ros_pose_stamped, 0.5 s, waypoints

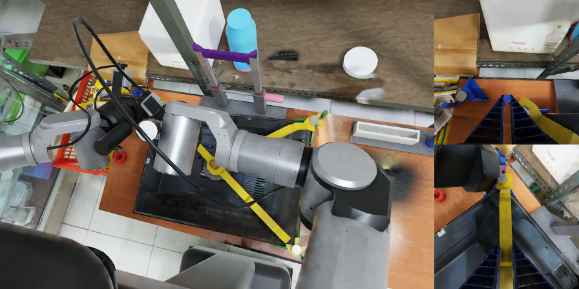R 372 107 140, 32 40 -86, 80 -60 1, 18. L 467 239 109, 71 -1 -70, -1 -100 0, 11. Camera 179 -173 854, 22 23 -95, 18 -96 -20
right_pose: {position: {x: 0.3724, y: 0.1072, z: 0.1400}, orientation: {x: -0.861, y: -0.432, z: -0.242, w: 0.113}}
right_gripper: {position: 0.0179}
left_pose: {position: {x: 0.4674, y: 0.2387, z: 0.1090}, orientation: {x: 0.922, y: -0.003, z: 0.387, w: 0.004}}
left_gripper: {position: 0.0108}

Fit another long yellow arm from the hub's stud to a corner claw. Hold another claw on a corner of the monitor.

right_pose: {position: {x: 0.3677, y: 0.1104, z: 0.1400}, orientation: {x: -0.856, y: -0.443, z: -0.240, w: 0.117}}
right_gripper: {position: 0.0000}
left_pose: {position: {x: 0.4682, y: 0.2389, z: 0.1099}, orientation: {x: 0.921, y: -0.004, z: 0.389, w: 0.004}}
left_gripper: {position: 0.0000}
